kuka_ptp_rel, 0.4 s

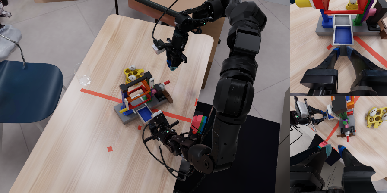R joints 41 55 -54 120 75 -16 -76, 221 -90 224, 8 37 -92, 60 -76 -25, 19. L joints 4 -33 45 70 -21 -5 -15, 243 85 43, 67 -56 -50, -64 -76 -1, 16. Camera 99 646 1151, 16 -52 -84, -95 -30 0

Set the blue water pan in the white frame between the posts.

R: GRIP(20.4)
L: PTP_REL {A1 -1.88, A2 1.66, A3 0.32, A4 -1.32, A5 0.18, A6 -0.21, A7 1.18}
L: GRIP(0.0)
